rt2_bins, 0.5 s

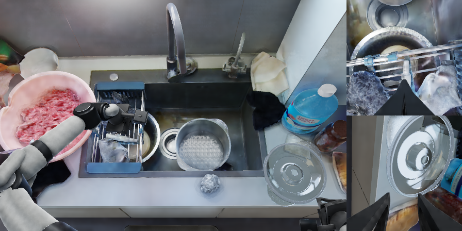R 194 -456 323, 56 13 -82, 79 19 58, 33. L 463 142 248, -6 -32 -94, -99 15 1, 0. Camera 46 -44 1287, 41 3 -91, 2 -100 -2

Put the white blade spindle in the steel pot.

0 128 128 128 128 128 128 157 129 154 120 130 127 123 170
